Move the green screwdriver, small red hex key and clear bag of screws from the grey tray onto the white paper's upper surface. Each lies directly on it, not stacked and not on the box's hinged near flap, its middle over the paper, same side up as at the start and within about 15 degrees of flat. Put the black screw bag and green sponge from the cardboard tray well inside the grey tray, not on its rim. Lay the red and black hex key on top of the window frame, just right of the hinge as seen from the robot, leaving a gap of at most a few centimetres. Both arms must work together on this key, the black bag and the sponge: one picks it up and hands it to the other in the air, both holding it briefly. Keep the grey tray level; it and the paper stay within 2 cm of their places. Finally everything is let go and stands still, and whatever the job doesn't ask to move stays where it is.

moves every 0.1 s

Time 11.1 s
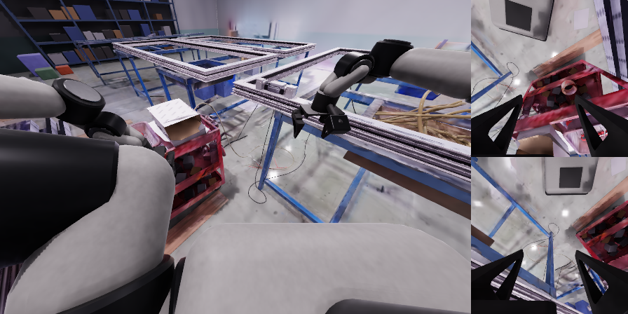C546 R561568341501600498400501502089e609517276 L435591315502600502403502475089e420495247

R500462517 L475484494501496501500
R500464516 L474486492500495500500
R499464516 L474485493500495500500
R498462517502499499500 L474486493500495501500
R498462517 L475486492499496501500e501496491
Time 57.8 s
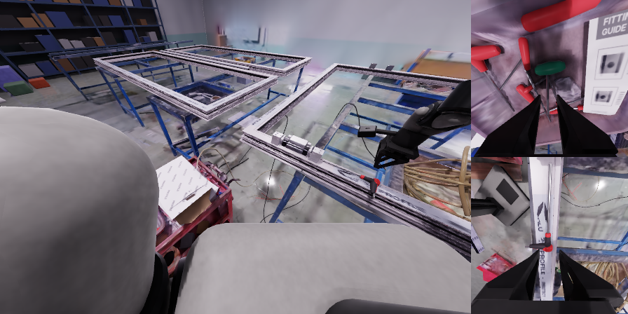C547 R623592330500600501563500578033e606503252 L378652288499600499415499447027e414533264

L502513501
L500512501
L501512501
L505511501
L503508502e497506498
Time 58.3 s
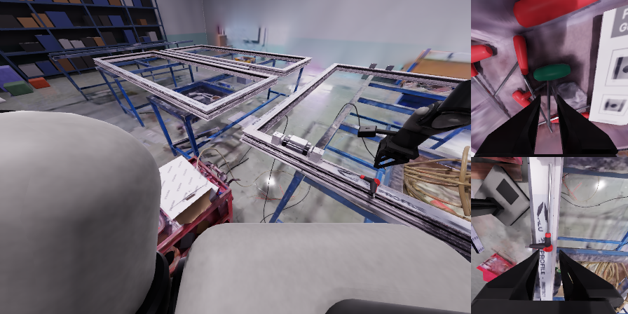C547 R623592330500600501563500578033e606503252 L378657290499600500415500447027e414537267

L501506501e497504497
L500505493
L499506490
L500506495
L500505497
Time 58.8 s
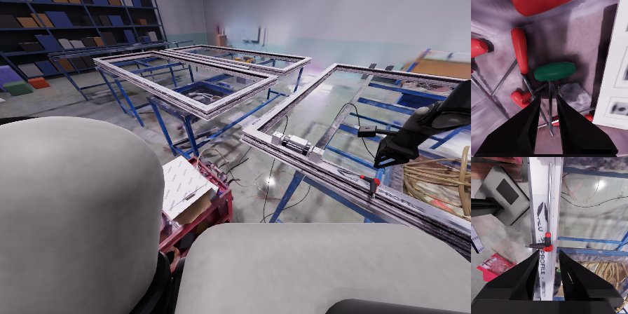C547 R623592330500600501563500578033e606503252 L378660290500600501416500446027e414540267

L501504497
L501501498
hold
hold
hold
L500500500500499500472
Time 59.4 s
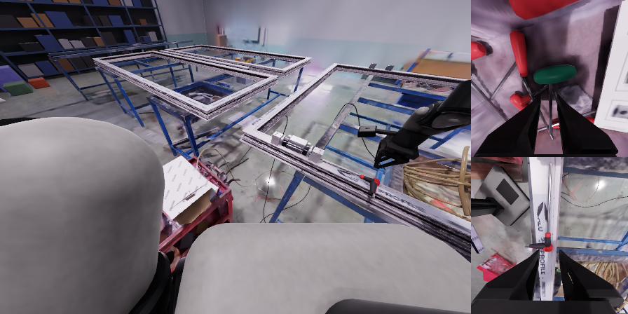C547 R623592330500600501563500578033e606503252 L378660289500600500415500447020e414540267

L500500500500499500473
L501500500500500500487
hold
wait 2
L499495502e500496499
L497485506500498502497e500488498
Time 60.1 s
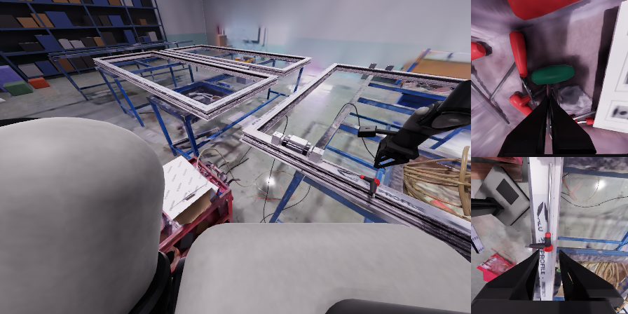C547 R623592330500600501563500578033e606503252 L378660289499600500416499446004e414539267

L494471510500495503497e501476494
L494455515501493503497e501465489
L495446513501492504497e503459483
L499442509501491503497e504457477
L505441507501492501496e506459471
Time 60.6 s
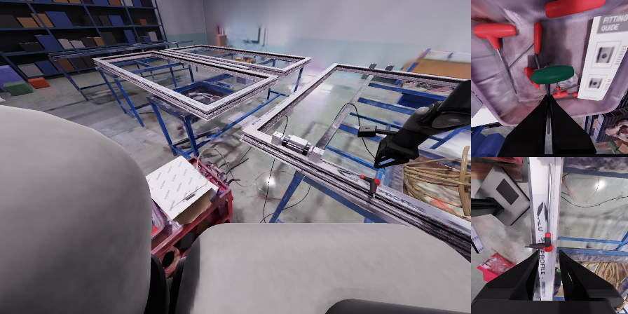C547 R623592330500600501563500578033e606503252 L377638295494600499424495436004e415524259

L511443502501492500496e507463467
L516450496501493498496e508468464
L519457495501495497496e508476465
L519465496501496497496e507482469
L518475495501497497496e506488475
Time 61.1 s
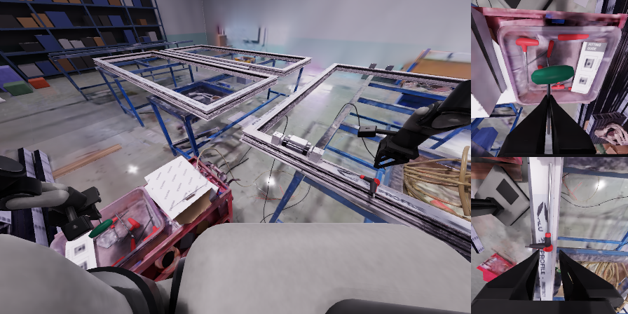C547 R623592330500600501563500578033e606503252 L386618293498600500431498428004e419511245

L511484496e504493484
L505492498e501497492
L502497499
L502499498
L502499498
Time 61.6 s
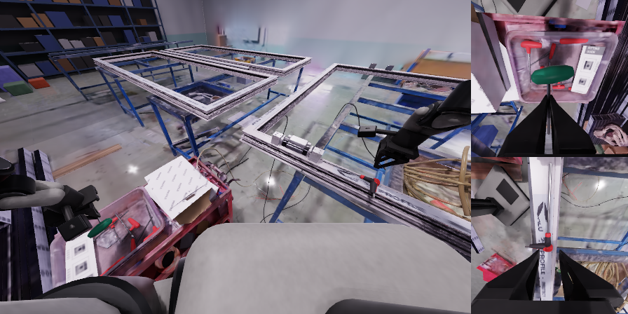C547 R623592330500600501563500578033e606503252 L387615292499600500431499427004e420510241

L502499499
L502499499
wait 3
L503499509501500500496e500499504
L513498535504500502496e499499513
L529496567507500504496e500499525
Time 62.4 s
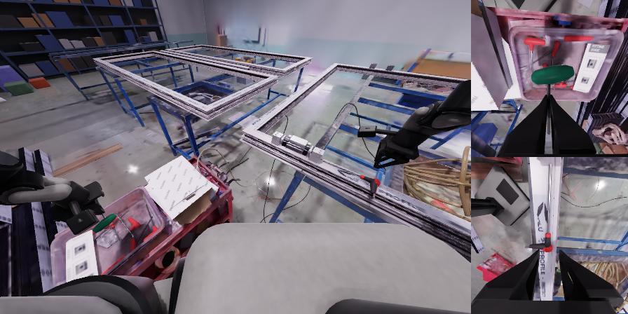C547 R623592330500600501563500578033e606503252 L390614300496600503433500426004e420510244

L551494590508499503496e501500536
L569493592506497501496e502502542
L581494577501495499496e504504543
L586496556496493497496e506505541
L584496537493494495496e507505536
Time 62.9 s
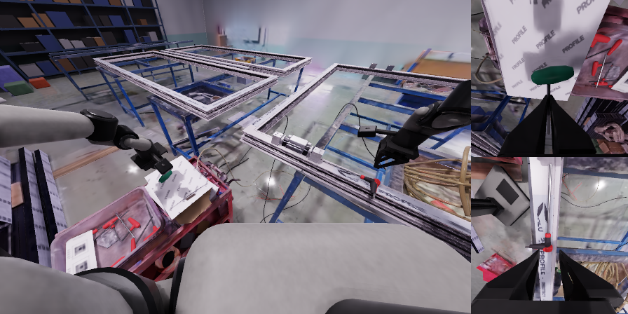C547 R623592330500600501563500578033e606503252 L426610339496600507440503420004e421511262

L569497519492495495496e507505529
L543499507494497497496e505503518
L516500501497499499496e502501507
hold
L498500501
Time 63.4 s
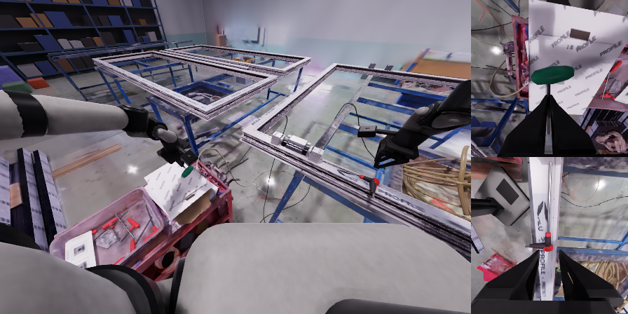C547 R623592330500600501563500578033e606503252 L443610343500600500442500419004e423513269

L498499501
L498499501
L499499501
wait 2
L500509501e500503505
L500528501e499512512
L501536499e499516515
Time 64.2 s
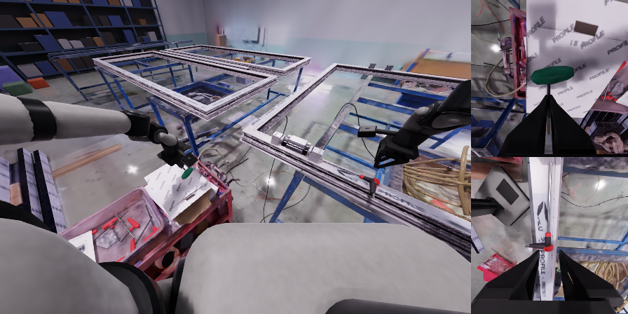C547 R623592330500600501563500578033e606503252 L441616343500600500444500417004e422515271

L504523497e500510509
L503506499
L500498502
L500498502
L500498502
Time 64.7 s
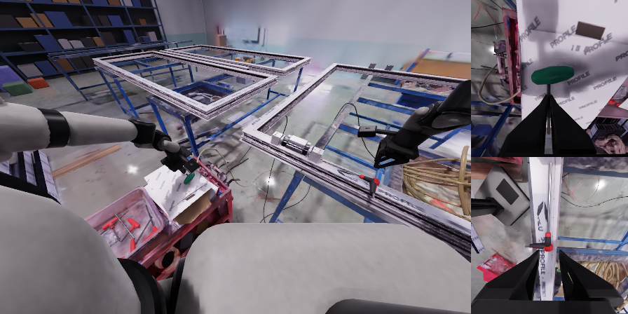C547 R623592330500600501563500578033e606503252 L442621342500600499443499418004e422517273

L501498502
hold
hold
hold
L500499500500500500532
L500499500500500500532
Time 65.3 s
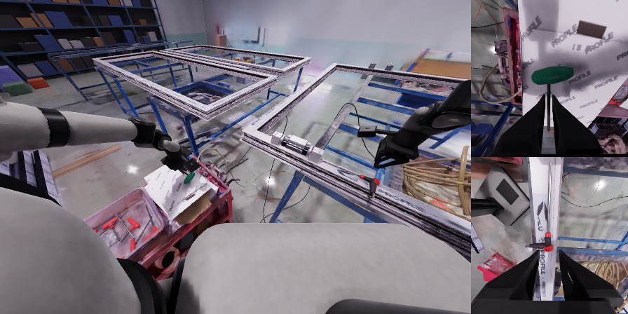C547 R623592330500600501563500578033e606503252 L442620342500600499443500418021e422517272

L500474500500500500524
L500451499500500500505
L499459501
L499484501
L501502494
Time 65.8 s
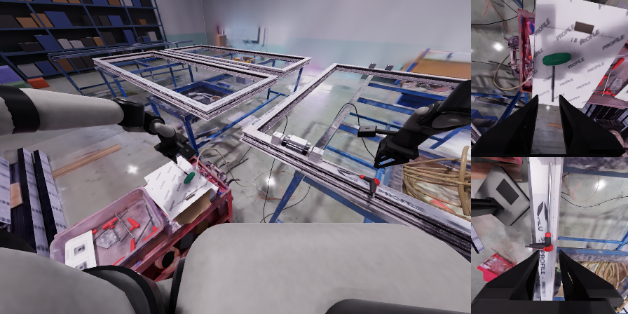C547 R623592330500600501563500578033e606503252 L441605346499600504443503418035e422512268

L500505492497500500500
L501504493
L501504493
L501503495
L500501498
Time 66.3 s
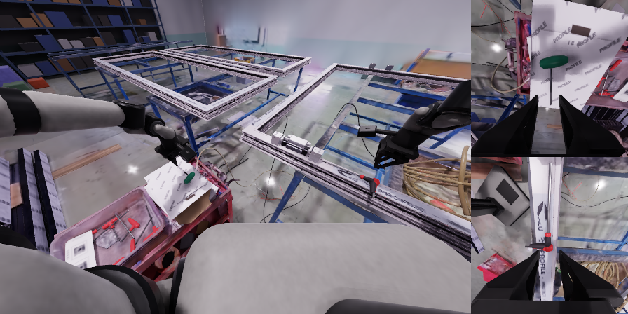C547 R623592330500600501563500578033e606503252 L441607344499600502443501418035e422512267

hold
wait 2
L489499502502501501500e499499498
L460499506507503502500e496499491
L424499504512505505500e492500482
L395498489511504508500e490499474
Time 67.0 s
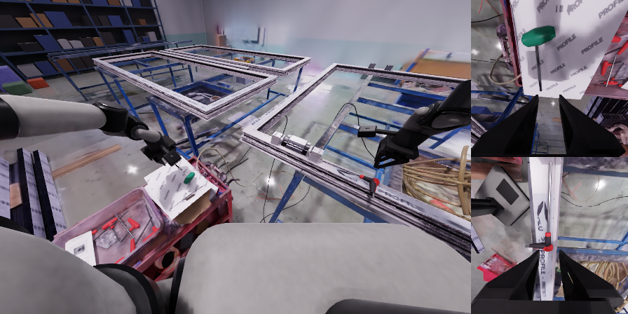C547 R623592330500600501563500578033e606503252 L423607344496599511436506423035e421512264

L396497470507504507500e491498473
L416496462503504504500e494498478
L447498468500502502500e496499486
L478499486e498499494
hold
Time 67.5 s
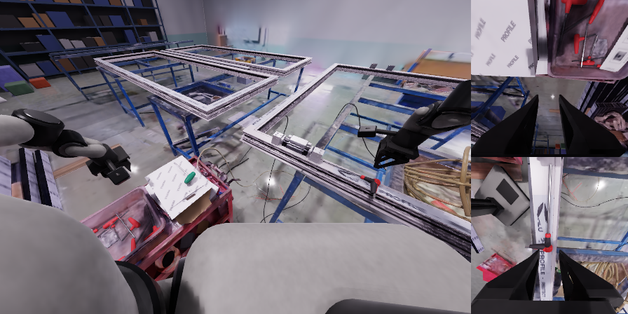C547 R623592330500600501563500578033e606503252 L392607330490599514434503425035e418512255

L503498504
L502497504
L502497504
L501497503
L501497503
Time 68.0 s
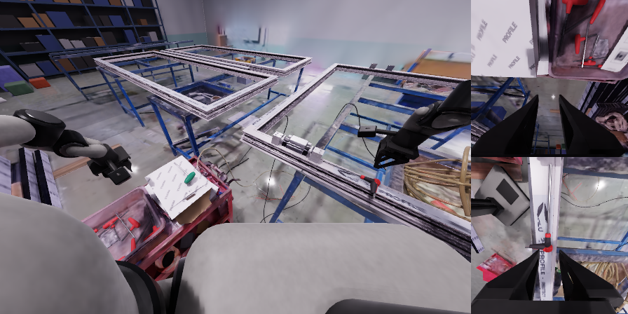C547 R623592330500600501563500578033e606503252 L393607330490599514433504425035e418512256

L500497502
L500498501
hold
L499506495499501500500e499501501
L497526481496504499500e497507504
L496551459491508497500e494515507
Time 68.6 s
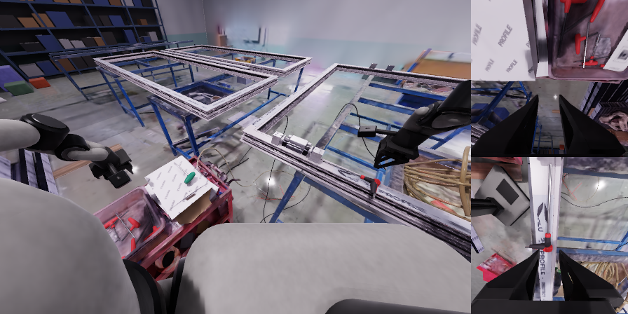C547 R623592330500600501563500578033e606503252 L393613328492599513429504429035e418514257

L496570436486511494500e492522509
L498574417483511492500e492526508
L502568407482511490500e492526505
L505554408482509489500e493524503
L505539418484506490500e495520501
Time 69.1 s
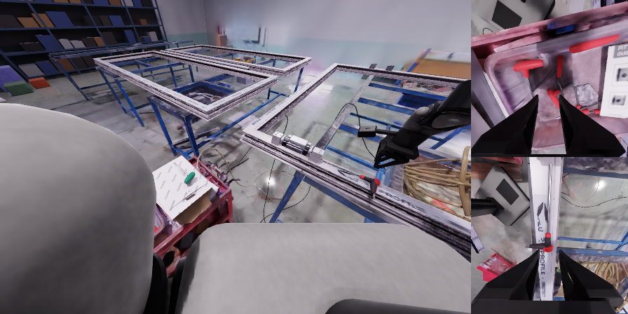C547 R623592330500600501563500578033e606503252 L396645289509599486416501446035e414526260

L503521446490504494500e497512500
L500507475495501498500e499504499
L497500493
L497499496
L496498498
L496498498
L496498498
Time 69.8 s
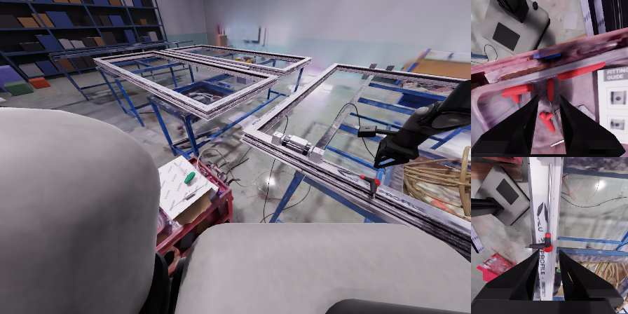C547 R623592330500600501563500578033e606503252 L397649279513597479414500448035e413529261

L497499498
hold
hold
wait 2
L499515500e500511507
L500547499500498500500e501536520
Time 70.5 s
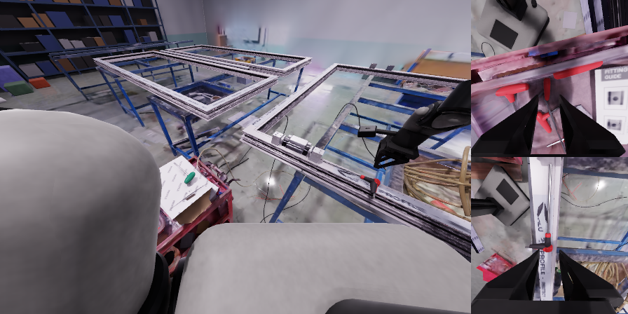C547 R623592330500600501563500578033e606503252 L394653279511597480416499446035e413531262

L507558495e502545523
L515537493e503528513
L509511497
L503501500
hold
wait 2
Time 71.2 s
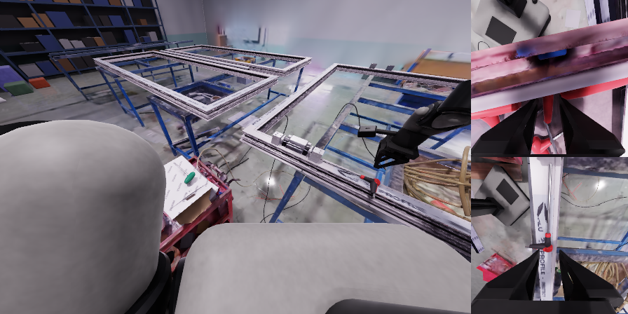C547 R623592330500600501563500578033e606503252 L397665278513597479416500446035e414542267

L501500500500500500465
L501501500501500500465
L500500501501500500480
L500500502501500500486
L500500501500500500486
L501500501500500500486
L497492503494495501490
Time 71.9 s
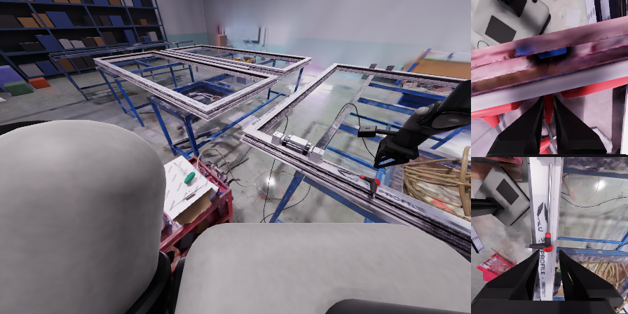C547 R623592330500600501563500578033e606503252 L396665278513597478417499445015e414542267

L493484506488490502490
L494487505491494502490
L497494504
L500497498
L501497498
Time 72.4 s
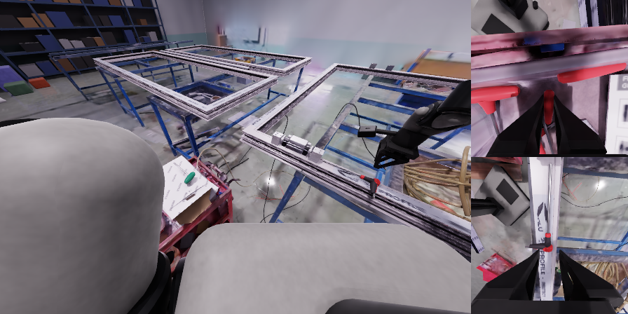C547 R623592330500600501563500578033e606503252 L394661280512595471421492439015e414542269

L501498498
L500498497
L500498498
L500498499
hold
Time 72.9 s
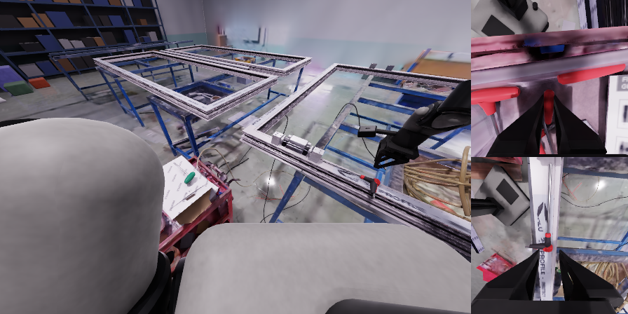C547 R623592330500600501563500578033e606503252 L394661279513595470421492440015e414541269

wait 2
L499495502e500495499
L496483509503501501490e499485495
L492468518506502503490e498471490
L487452525508503505490e499460483
L487444524509503506490e500455476
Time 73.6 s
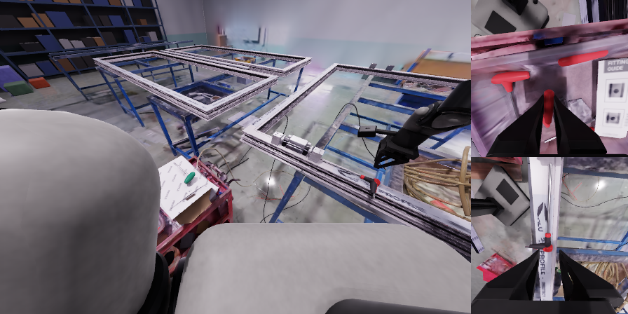C547 R623592330500600501563500578033e606503252 L392648286508597477419493442015e414531264

L492439521510503505490e503453468
L497439516511503505490e505456462
L501442513512502504490e507462458
L505449510511501503490e508470458
L507458507510501503490e508478462
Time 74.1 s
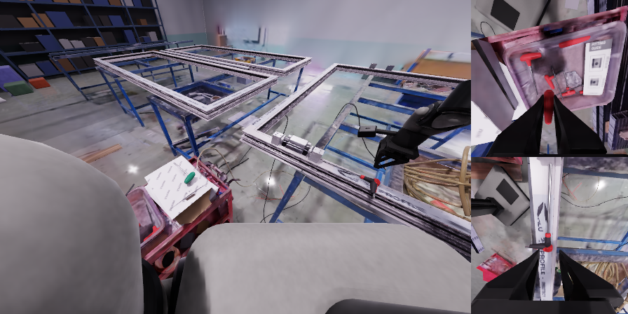C547 R623592330500600501563500578033e606503252 L393621294501600495416498445015e417514247

L508470503508501502490e507486470
L505482501505501501490e504492481
L501491502e502497493
L500497500
hold
